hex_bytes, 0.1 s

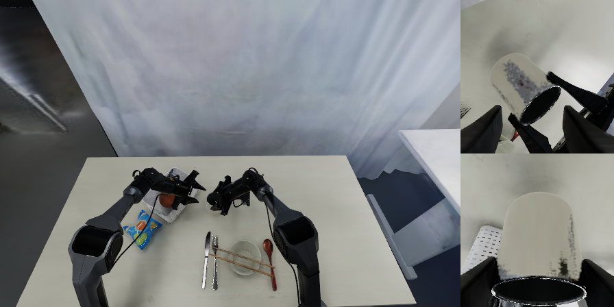R -33 841 480, -61 79 9, -8 5 -100, 66. L -99 797 480, 67 72 18, 51 -62 59, 48. Camera 955, 2 75 66, 100 -3 0

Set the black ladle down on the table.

8318008537F581781967A8177DD7EE8328078EAA4E
